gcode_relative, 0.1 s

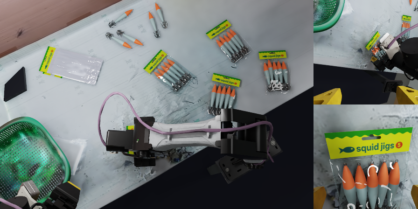R 205 -35 43, 16 -5 -99, 89 -43 17, 94. L 144 199 254, 35 -49 -80, 34 -73 59, 59. Camera 58 3 1059, 22 -12 -97, -49 -87 0

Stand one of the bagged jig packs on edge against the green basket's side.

T2 G91 G1 X0.0 Y0.0 Z0.0 A0.0 B0.0 C0.0 S58.0
